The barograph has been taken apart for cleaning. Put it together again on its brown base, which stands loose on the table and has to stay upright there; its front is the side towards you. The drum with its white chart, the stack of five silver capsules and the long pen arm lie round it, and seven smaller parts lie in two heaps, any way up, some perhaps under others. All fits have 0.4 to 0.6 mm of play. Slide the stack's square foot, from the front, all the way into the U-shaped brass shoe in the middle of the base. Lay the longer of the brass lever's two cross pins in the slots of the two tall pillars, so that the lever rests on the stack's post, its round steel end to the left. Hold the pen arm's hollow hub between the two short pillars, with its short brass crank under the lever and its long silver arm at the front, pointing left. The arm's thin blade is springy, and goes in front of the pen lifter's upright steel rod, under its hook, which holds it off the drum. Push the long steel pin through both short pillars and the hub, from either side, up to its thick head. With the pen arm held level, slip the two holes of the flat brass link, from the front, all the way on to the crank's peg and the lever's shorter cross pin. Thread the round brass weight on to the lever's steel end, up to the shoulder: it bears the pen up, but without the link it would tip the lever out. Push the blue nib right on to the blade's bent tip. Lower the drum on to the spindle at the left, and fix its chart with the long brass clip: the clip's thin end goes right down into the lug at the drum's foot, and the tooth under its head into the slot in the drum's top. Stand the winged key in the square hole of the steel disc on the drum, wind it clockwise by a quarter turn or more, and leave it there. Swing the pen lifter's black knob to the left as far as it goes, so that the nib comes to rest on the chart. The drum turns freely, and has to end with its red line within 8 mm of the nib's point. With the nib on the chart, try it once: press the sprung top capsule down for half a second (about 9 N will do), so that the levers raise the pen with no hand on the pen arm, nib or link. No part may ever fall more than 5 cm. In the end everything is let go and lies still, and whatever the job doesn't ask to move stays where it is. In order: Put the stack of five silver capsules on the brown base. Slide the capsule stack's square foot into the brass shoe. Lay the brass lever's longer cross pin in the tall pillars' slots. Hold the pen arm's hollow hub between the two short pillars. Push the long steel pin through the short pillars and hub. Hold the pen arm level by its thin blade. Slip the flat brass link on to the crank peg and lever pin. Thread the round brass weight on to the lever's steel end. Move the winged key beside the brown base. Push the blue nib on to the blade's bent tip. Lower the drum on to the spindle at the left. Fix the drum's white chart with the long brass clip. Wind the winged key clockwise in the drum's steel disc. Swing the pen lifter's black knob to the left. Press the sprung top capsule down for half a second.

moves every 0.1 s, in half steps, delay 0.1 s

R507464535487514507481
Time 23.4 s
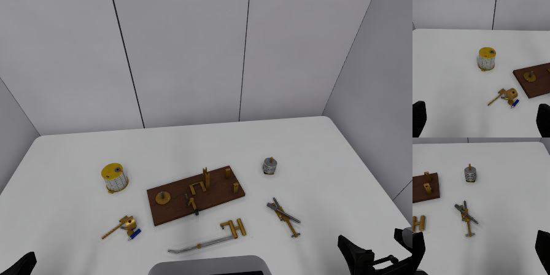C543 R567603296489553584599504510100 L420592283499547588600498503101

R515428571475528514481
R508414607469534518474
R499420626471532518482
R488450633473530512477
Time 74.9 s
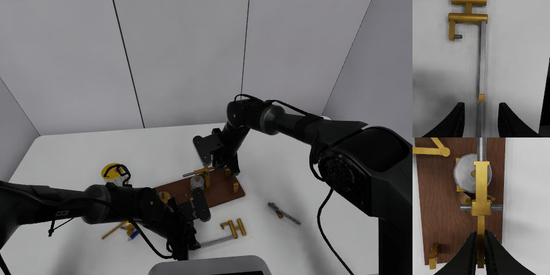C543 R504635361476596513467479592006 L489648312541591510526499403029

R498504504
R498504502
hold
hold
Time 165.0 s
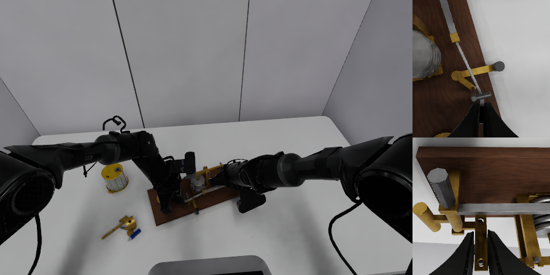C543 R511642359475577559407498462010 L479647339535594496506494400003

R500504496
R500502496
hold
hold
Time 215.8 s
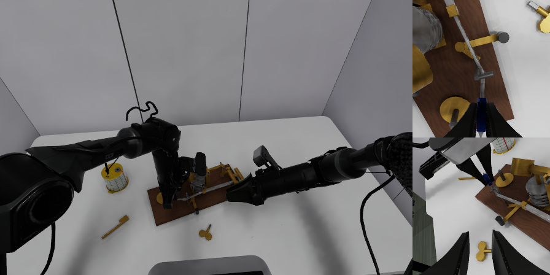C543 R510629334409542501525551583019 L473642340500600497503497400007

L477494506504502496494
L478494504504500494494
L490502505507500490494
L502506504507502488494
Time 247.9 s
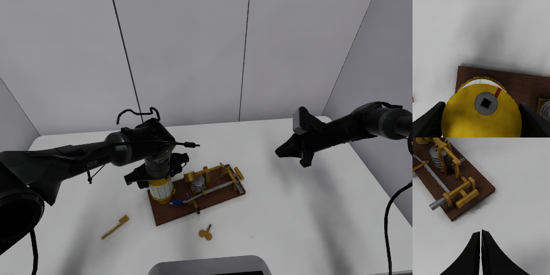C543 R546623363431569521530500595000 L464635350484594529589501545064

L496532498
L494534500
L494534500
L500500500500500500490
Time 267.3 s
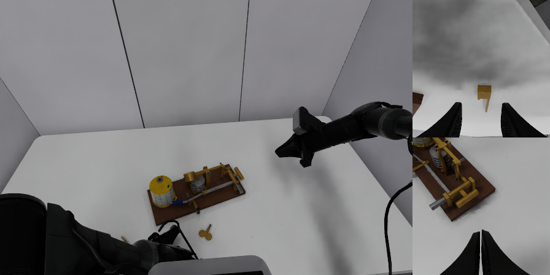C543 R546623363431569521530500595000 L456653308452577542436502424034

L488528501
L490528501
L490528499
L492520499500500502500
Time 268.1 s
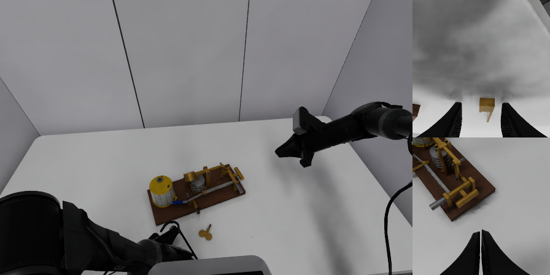C543 R546623363431569521530500595000 L455656309452577542436502423034

L492510495498498504465
L492510495498500504480
L492508497498500504488
L494508498498500504488
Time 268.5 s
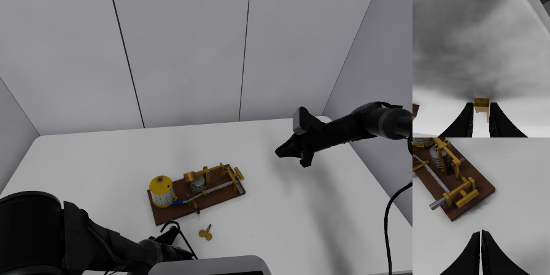C543 R546623363431569521530500595000 L455656309452577542436502423013

L494508496498500502488
L496508496
L496508496
L496508496
L496508496
L498508496
L498506496
L498506496
L498506496
L500470494
L507434492498498498490
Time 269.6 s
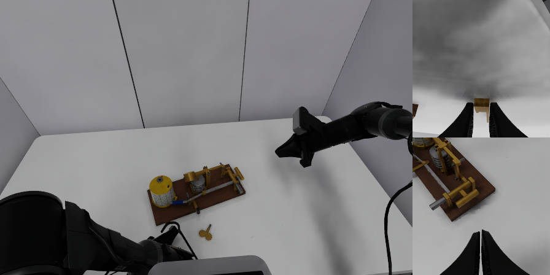C543 R546623363431569521530500595000 L455656309451576542436502423013

L516398503507496488490
L525372516518492479490
L534364525524490472490
L538362525526488468490
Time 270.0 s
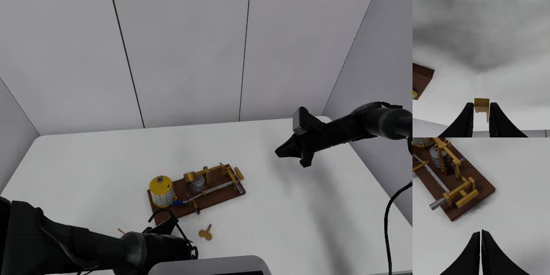C543 R546623363431569521530500595000 L457642311455577544438509422013

L565412489505494458490
L590462453486500447490
L601512415464504441490
L606538398454502438490
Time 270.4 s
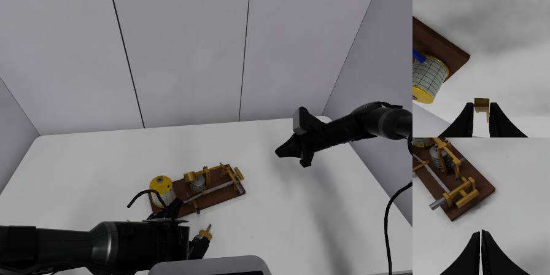C543 R546623363431569521530500595000 L467632309470585544446523419013

L612534400453496434490
L617524404453490430490
L624500423459482425490
L629480437464476421490
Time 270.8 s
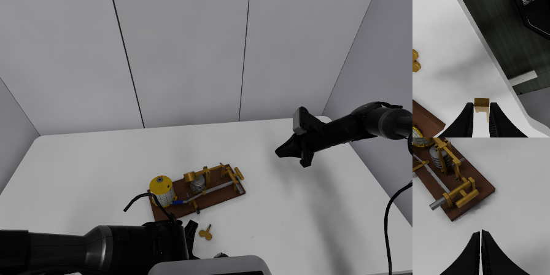C543 R546623363431569521530500595000 L480639294495598522454517413013

L625458469472466420490
L617444493478458420490
L602432528486450425490
L588424553489444429490
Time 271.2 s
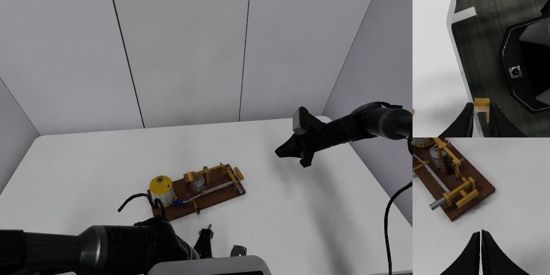C543 R546623363431569521530500595000 L501638286536593505481513403013

R457500481491504507500 L564420583495436435490
R416500464485510517500 L544418604500432440490
R394502448478512520500 L515422621504426446490
R392502444476510522500 L492426632506424452490
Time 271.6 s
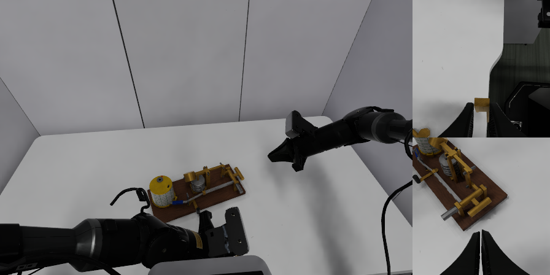C543 R538624358428567518531508595000 L511630297560578519519510402013

R400506436475510518500 L464432640507420458490
R407510431473510516500 L445436644509418463490
R413514423471510514500 L422452639508416475490
R418516420469510514500 L402468631505418482490
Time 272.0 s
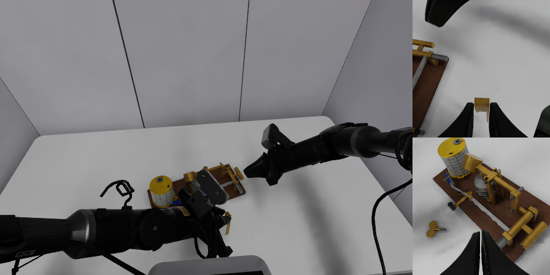C543 R521626346422561511533526591000 L506624319559565547560504420013

R424518416467508512500 L389474620505420488490
R430518415467508510500 L383474614505422488490
R456512445478504504500 L376486597502426494490
R480504474490500503500 L373496585500430496490
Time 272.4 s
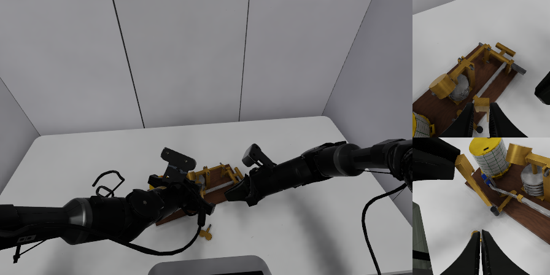C543 R508630332418558502534545583000 L489623337536562570589501454013

R496498496 L400526549496452506490
L429554517491472513490
L464538501493488510490
L484516501498494504490
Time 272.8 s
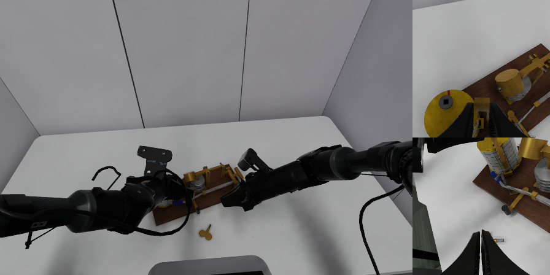C543 R507630330418558500533547581000 L473630344514566573597504478013

L494492506
L495486508
L495484508
L495484508
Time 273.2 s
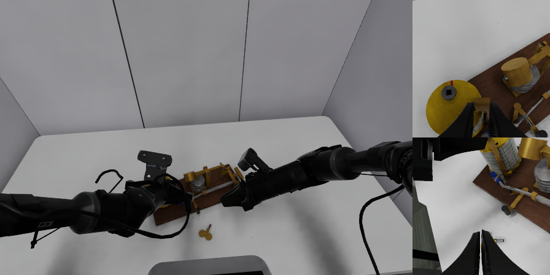C543 R507630330418557500534547581000 L472632344512568572597506478013

L498486506
L500486506
L502488504
L502488504
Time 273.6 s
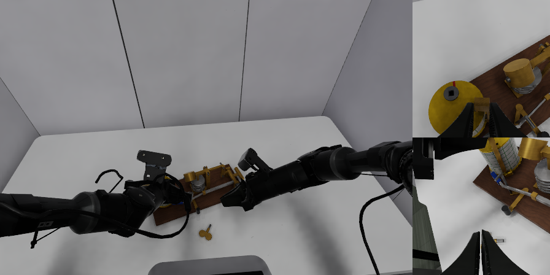C543 R507630330418557500533547581000 L471632344511567573598506479013

L502490502
L502494502
hold
hold
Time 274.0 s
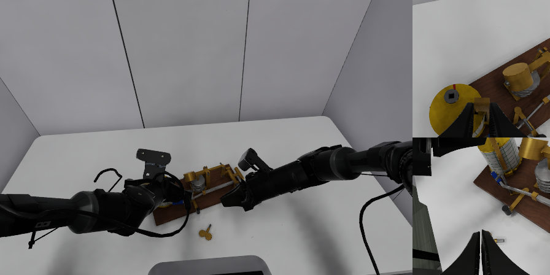C543 R507630330418557500533548581000 L472631345512567574598505480013

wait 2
L498504500504504502490
L498508502510508503490
L496510500508508503490
L494512498504506504490
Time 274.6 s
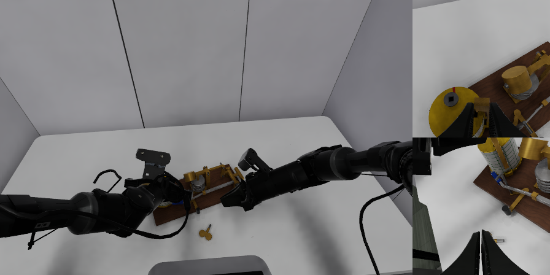C543 R507630330418557500533548581000 L472630345513565575598505479013

L496512496
L496512496
L496512496
L496512496
L496510496
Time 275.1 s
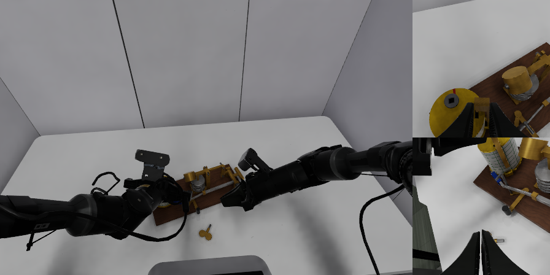C543 R507630330418557500533548581000 L472630345514563576597505477013

L498508498
L498508498
L500504500
hold
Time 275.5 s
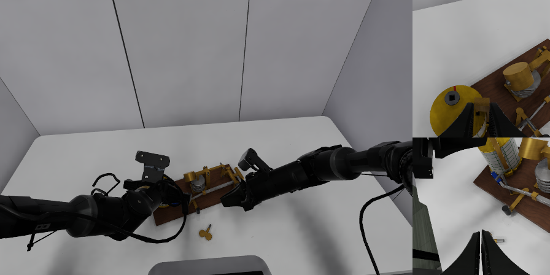C543 R507630330418557500533548581000 L471631345514564576597507477013

hold
hold
L500502500
L498504498
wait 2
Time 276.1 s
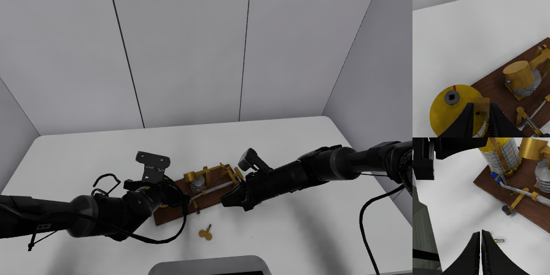C543 R507630330418557500533548581000 L471632344514564576597507476013

hold
L498504500
hold
hold
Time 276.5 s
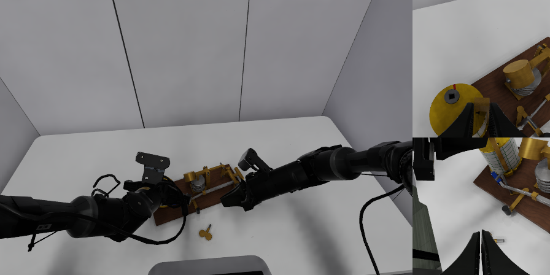C543 R507630330418557500533548581000 L471632344514564576597507476013

hold
L500502500
hold
L500502500
L500502500
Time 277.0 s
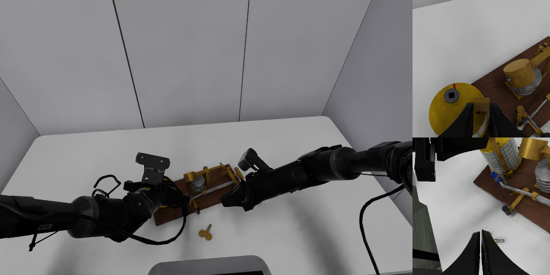C543 R507630330418557500533548581000 L471632344514564576597507476013

L500504500
hold
hold
hold
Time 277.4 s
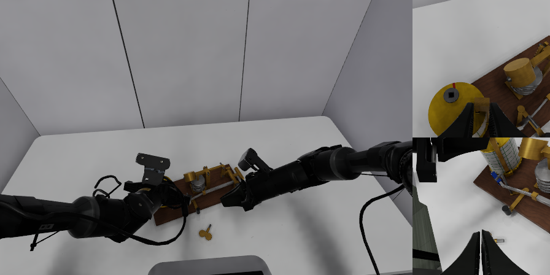C543 R507630330418557500533548581000 L471633344514564576597507476013

L500502500
hold
L500502500
L500504500
hold
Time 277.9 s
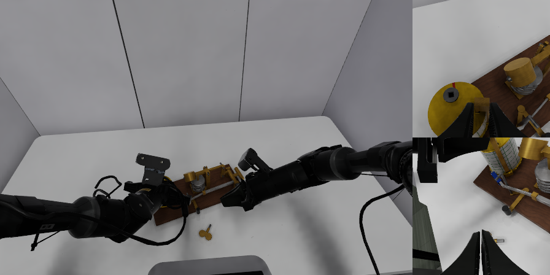C543 R507630330418557500533548581000 L471633344514564576597507476013

hold
hold
L500502500
hold
L500504500
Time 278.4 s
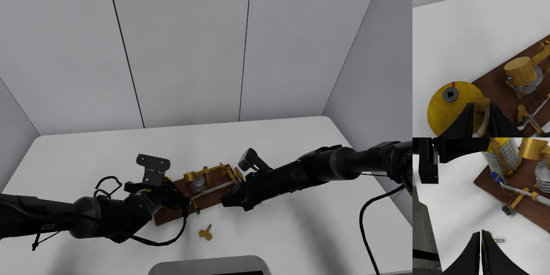C543 R507630330418557500533548581000 L471634344514564576597507476013

hold
hold
hold
L500504500
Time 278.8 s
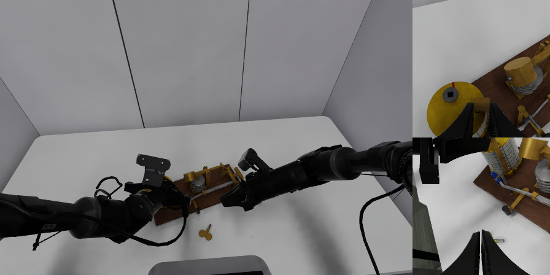C543 R507630330418557500533548581000 L471634344514564576597507476013

L498504500
L500504500
L500506500
L500508502
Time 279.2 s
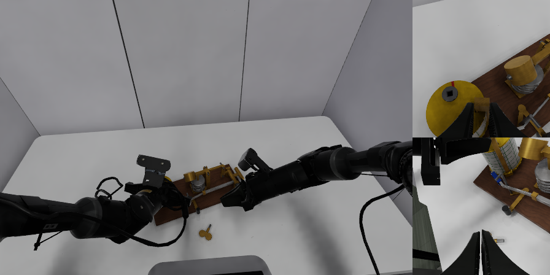C543 R507630330418557500533548581000 L471634344514564576597507476013

L500506502
L500506500
L500506500
L500506500
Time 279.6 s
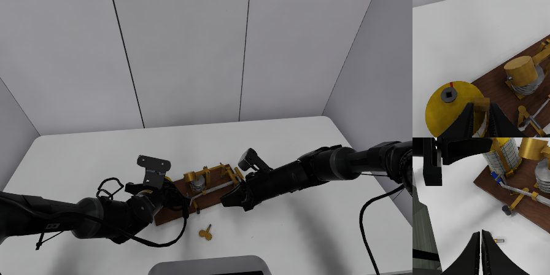C543 R507630330418557500533548581000 L471635345514563576597507476013

L500506498
L500506498
L500506500
L500506498
L500504498
L498504498
L500504498
L500504498
L500504498
L500504500
hold
L500500500
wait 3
L500500500500500500514
L500500500500500500509
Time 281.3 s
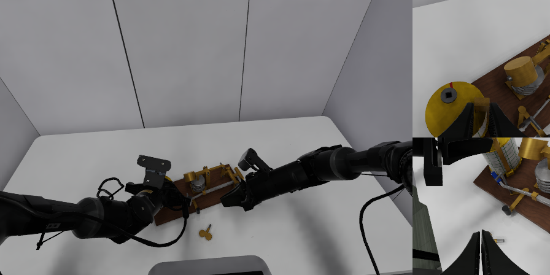C543 R507630330418557500533548581000 L471635345514563576597507476014

L500500500500500500505
L504490500
L504488502
L504488502
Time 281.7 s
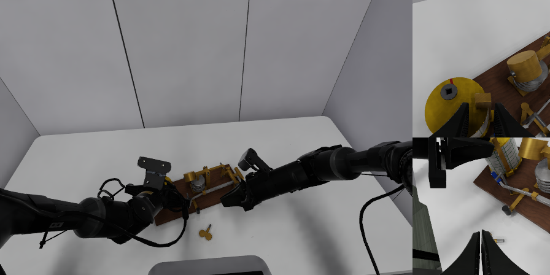C543 R507630330418557500533548581000 L471636345513565575597508476022

L503476488502502496500
L504464474500502496500
L503452458500502498506
L506446448502502500506
L526480448500506500525
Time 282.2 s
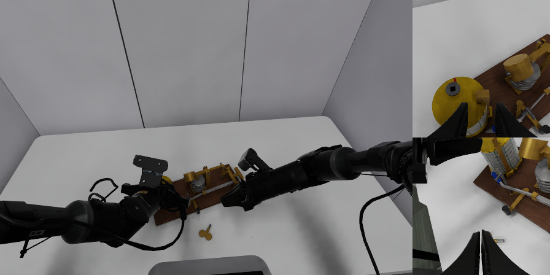C543 R507630330418557500533548581000 L470632342514564576597507477024

L542512451500510502522
L554536452500514500511
L543532465502512500500
L545532463502512498510
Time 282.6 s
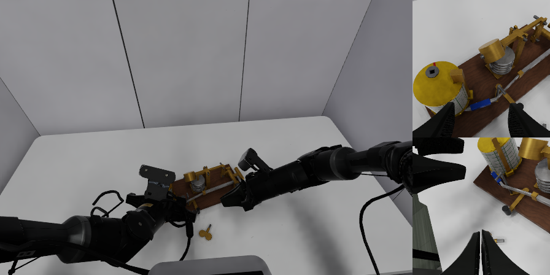C543 R507630330418557500533548581000 L477632333518565574596506471048

L551534458502514498510
L558538448500516496505
L541528463502512498500
L537524465502512498500
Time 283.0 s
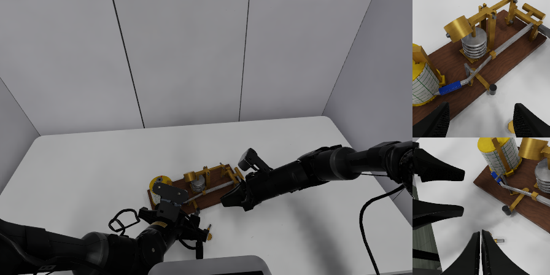C543 R507630330418557500533548581000 L484638325524565572593504464057

L535522466502512498500
L535524464500512496500
L530520468500512496500
L526516474502510498500
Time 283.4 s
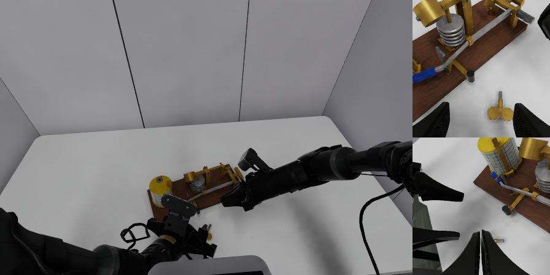C543 R507630330418557500533548581000 L489642320529565570591502459057

L522514478502508498500
L517510483504506498500
L513510493
L512512501
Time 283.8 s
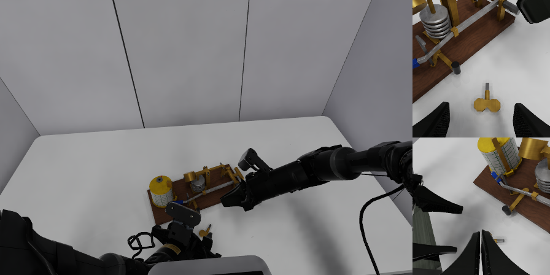C543 R507630330418557500533548581000 L492644317532565568590501457057

L512514505
L514512507502502498500
L513508509
L511502509
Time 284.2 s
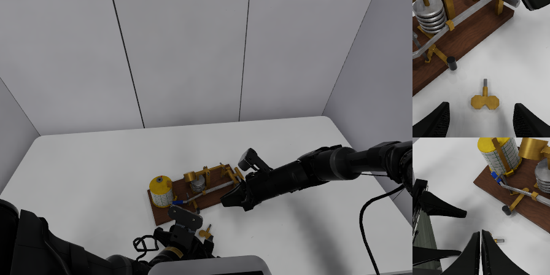C543 R507630330418557500533548581000 L493647316533566568590501456057

L510498507
L508496507
L508494507
L508496507
L508496507
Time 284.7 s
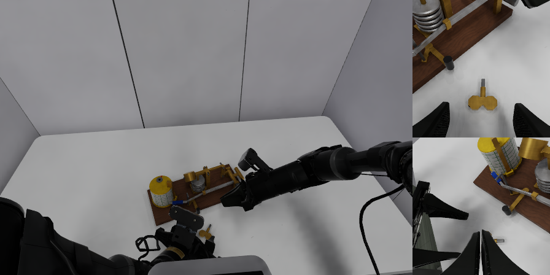C543 R507630330418557500533548581000 L493648317533566568590501455057

L506496504
L504496502
hold
hold
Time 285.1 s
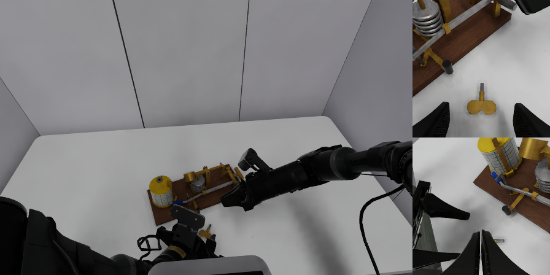C543 R507630330418557500533548581000 L494647317534564569589501455057

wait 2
L503518508
L507530517
L507528513
L507524513
